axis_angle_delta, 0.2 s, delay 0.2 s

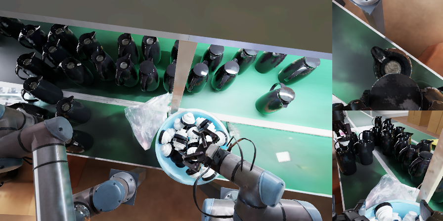R 263 23 342, 35 69 -64, 89 -46 -1, 88. L 227 595 251, 0 0 -100, -58 82 0, 78. Camera 199 93 1001, 25 4 -97, 15 -99 0

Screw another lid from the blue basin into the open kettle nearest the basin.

right position: 4.5 12.4 1.8; rotation: -0.32 0.04 0.95 7.5
left position: 0.0 0.0 0.0; gripper: 6.0
